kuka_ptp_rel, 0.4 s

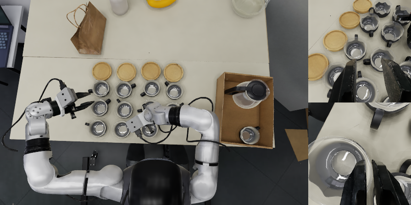R joints -107 -22 102 -2 60 33 38, 203 58 58, -19 27 -94, 85 53 -2, 5. L joints -53 105 -54 15 -74 2 -74, 274 248 212, 41 -72 -56, -87 -49 1, 26. Camera 142 1 896, 18 2 -98, 3 -100 -1

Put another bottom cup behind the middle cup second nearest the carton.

R: PTP_REL {A1 0.11, A2 0.01, A3 -0.01, A4 0.28, A5 -0.23, A6 -0.08, A7 0.22}
R: GRIP(0.0)
L: GRIP(26.8)
